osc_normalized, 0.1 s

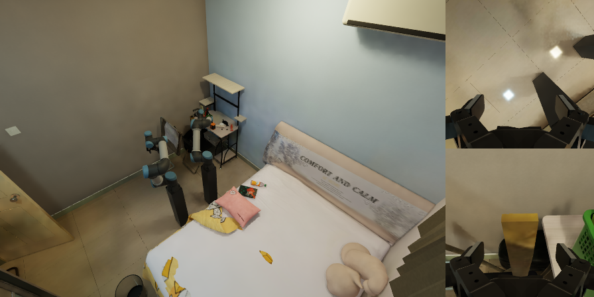R 854 -643 907, 76 -3 -65, -5 -100 0, 85. L 334 245 1052, 2 -2 -100, -67 -74 1, 85. Camera -1479 746 2666, 57 -47 -67, -65 -76 -1

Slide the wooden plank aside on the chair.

[0.070, -0.004, -0.053, 0.000, 0.000, 0.000, -1.00, 0.000, 0.000, 0.000, 0.000, 0.000, 0.000, -1.00]
